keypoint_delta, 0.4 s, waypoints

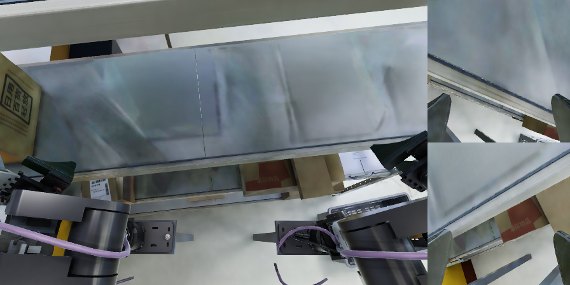R 394 601 182, -7 55 83, 81 52 -27, 87. L -403 625 148, -13 54 83, 77 -47 43, 87. Camera 696, -3 94 34, 100 3 0

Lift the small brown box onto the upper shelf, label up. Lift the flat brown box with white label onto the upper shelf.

R541670457538434526477492516 L460649420433438516503498504
